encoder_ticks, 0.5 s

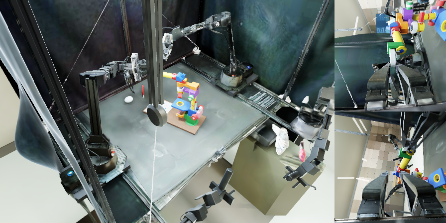R joints -52 16 10 92 96 -34, 166 -60 323, -69 72 8, 6 17 -98, 22. L joints 47 22 4 -90 97 -153, 152 27 296, -78 -63 7, -5 -5 -100, 8. Camera -682 661 1017, 54 -46 -71, -66 -75 0
1453,2229,2158,3097,3145,1658,22,2581,2301,2093,1021,3155,305,8

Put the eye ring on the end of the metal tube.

1453,2229,2158,3097,3145,1658,21,2578,2317,2094,1029,3152,310,0
